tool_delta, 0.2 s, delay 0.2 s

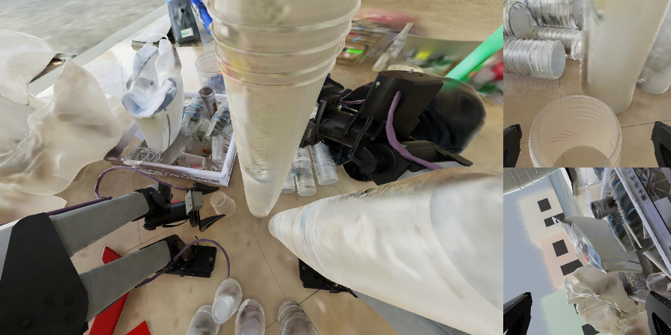R 96 254 297, -67 24 71, -6 93 -37, 79. L -128 455 118, 91 28 29, 31 -1 -95, 89. Camera 557, -4 88 47, 100 4 0

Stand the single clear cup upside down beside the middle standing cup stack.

R500500500500500500501 L539498489500501501501
